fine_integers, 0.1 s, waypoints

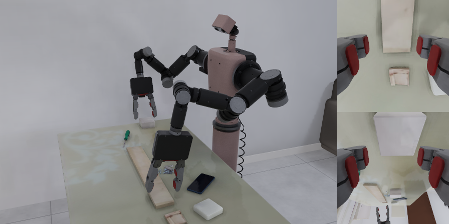R 384 -375 70, 3 49 -87, -100 8 2, 106. L 557 460 72, 17 -11 -98, -98 6 -17, 106. Camera 952 1615 857, -32 -88 -34, -94 34 0
38449,-37483,6981,-18459,20149,5008,10600,55655,45979,7156,-21002,22543,-3009,10587

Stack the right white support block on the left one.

37746,-38779,7123,-18520,20157,4919,10587,55660,45970,7155,-21082,22519,-3027,10596
